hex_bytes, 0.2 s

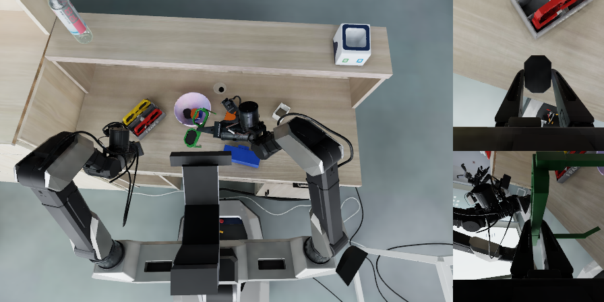R -89 773 318, -95 26 18, 30 91 28, 10. L -360 892 295, -11 85 52, 96 -5 28, 33. Camera 1002, -1 95 30, 100 1 0

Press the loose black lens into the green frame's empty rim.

6AE8477D589C7888ABFFF85594B74474580D8F8FFF
